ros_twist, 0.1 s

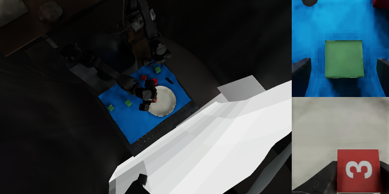R 572 26 53, 49 43 -76, 67 -75 0, 26. L 412 172 38, 55 -17 -82, -28 -96 1, 53. Camera 681 -114 1046, -15 10 -98, 58 82 0

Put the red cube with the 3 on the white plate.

right_twist: {linear: {x: 0.002, y: -0.003, z: -0.021}, angular: {x: 0.00, y: 0.00, z: 0.00}}
right_gripper: {position: 0.015}
left_twist: {linear: {x: 0.011, y: -0.001, z: -0.015}, angular: {x: 0.00, y: 0.00, z: 0.00}}
left_gripper: {position: 0.053}
